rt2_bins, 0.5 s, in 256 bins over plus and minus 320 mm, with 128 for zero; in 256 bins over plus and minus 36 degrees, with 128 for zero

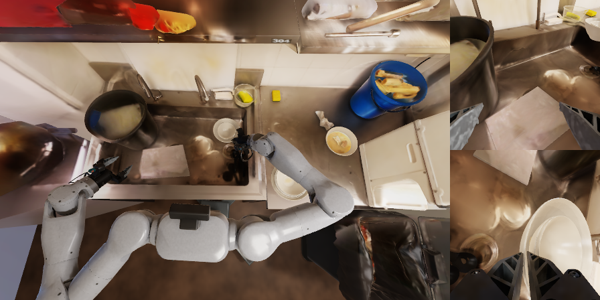R 422 -117 255, 31 60 -73, 72 35 59, 2. L 254 393 332, 74 -33 -58, -41 -91 0, 83. Camera 89 -96 1140, 30 2 -95, 6 -100 0

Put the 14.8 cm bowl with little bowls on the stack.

0 111 80 145 139 130 86 255 128 128 128 128 128 128 0
